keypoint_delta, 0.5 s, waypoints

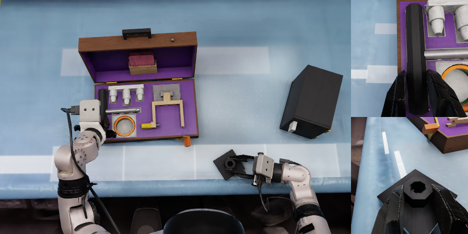R 154 916 118, -93 30 22, 23 0 97, 28. L -204 894 236, 1 81 58, 100 -5 5, 22. Camera 940, 0 96 27, 100 0 0

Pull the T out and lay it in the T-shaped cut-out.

R499498500506500527493501473 L501500500512500501485501498
